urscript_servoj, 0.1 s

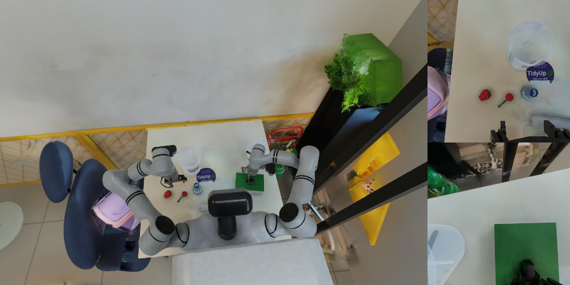R joints 63 76 -145 -91 -99 -75 -16, 308 -174 80, 0 -1 -100, -98 19 0, 12. L joints -63 -68 89 118 80 125 -266, 259 204 290, 15 1 -99, 3 -100 0, 64. Camera -148 41 1277, 52 -3 -85, -9 -100 -2
servoj([1.1049, 1.3240, -2.5374, -1.5951, -1.7211, -1.3096, -0.2715]) # right
rq_move(208) # right
servoj([-1.1043, -1.1787, 1.5554, 2.0621, 1.4031, 2.1829, -4.6484]) # left
rq_move(0) # left

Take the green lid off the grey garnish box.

servoj([1.1251, 1.2579, -2.5074, -1.7166, -1.6688, -1.3675, -0.2229]) # right
rq_move(255) # right
